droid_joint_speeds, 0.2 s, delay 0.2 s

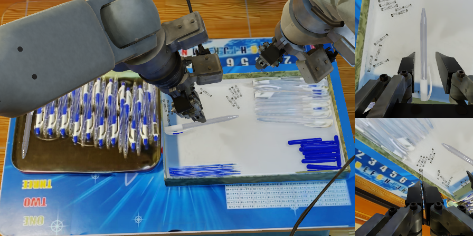R joints 52 74 -128 63 -66 29 30, 672 -164 114, 24 24 -94, -71 71 0, 3. L joints -32 -83 97 -53 -74 29 42, 621 -64 42, 7 -38 -92, -98 -21 1, 25. Camera 88 -18 916, 51 0 -86, -1 -100 0

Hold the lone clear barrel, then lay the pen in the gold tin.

[0.00, 0.00, 0.00, 0.00, 0.00, 0.00, 0.00, 1.00, 0.06, -0.01, 0.01, 0.04, 0.01, -0.04, -0.02, 0.75]
